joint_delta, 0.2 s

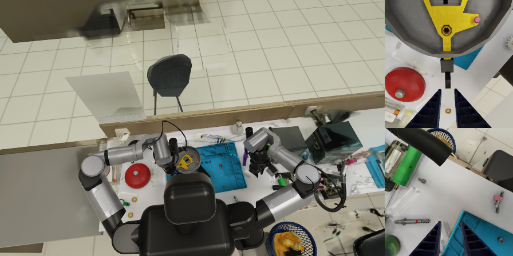R joints -68 -92 66 -106 -96 96 93, 250 -409 171, -37 -21 -91, -50 87 0, 29. L joints -107 56 -80 -111 105 83 66, 311 77 228, 1 -2 -100, -84 -54 0, 21. Camera -83 -35 1323, 50 -3 -86, -11 -99 -2

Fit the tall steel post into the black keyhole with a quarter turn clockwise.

R500500500500500500500501 L502502503502504501499501
